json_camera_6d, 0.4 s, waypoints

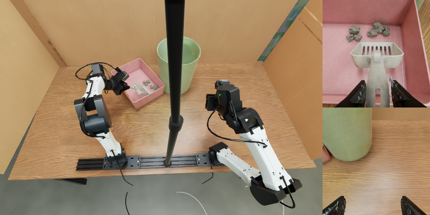R 243 -50 731, -2 -40 92, 100 -2 2, 51. L -206 -128 937, 61 -6 79, 60 68 -41, 21. Camera 909, 0 -52 -86
{"right": {"position": [0.243, -0.050, 0.731], "rotation": [-0.009, -0.917, -0.399, 1.000, -0.018, 0.017], "gripper": 0.051}, "left": {"position": [-0.206, -0.128, 0.937], "rotation": [0.517, -0.727, -0.451, 0.602, 0.684, -0.412], "gripper": 0.021}}

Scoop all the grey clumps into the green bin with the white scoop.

{"right": {"position": [0.243, -0.051, 0.731], "rotation": [-0.008, -0.917, -0.399, 1.000, -0.017, 0.017], "gripper": 0.051}, "left": {"position": [-0.199, -0.113, 0.942], "rotation": [0.516, -0.722, -0.462, 0.592, 0.690, -0.416], "gripper": 0.000}}
